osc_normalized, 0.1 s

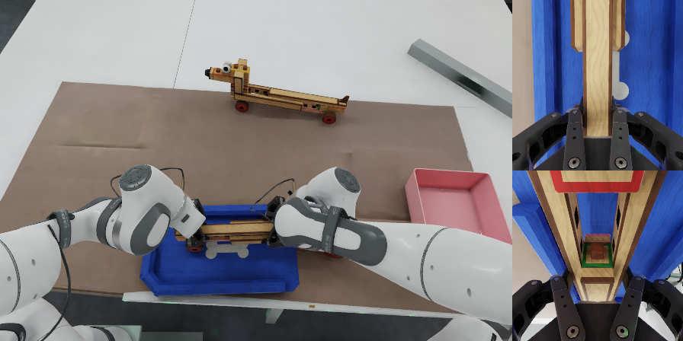R 333 -23 74, -4 47 -88, -100 -9 0, 64. L 317 150 74, 3 -30 -96, -100 -9 0, 32. Camera 0 -1 975, 51 1 -86, 6 -100 2

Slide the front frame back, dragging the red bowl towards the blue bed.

[-0.002, 0.011, -0.002, 0.000, 0.000, 0.000, 0.44, -0.001, 0.000, -0.002, 0.000, 0.000, 0.000, 1.00]
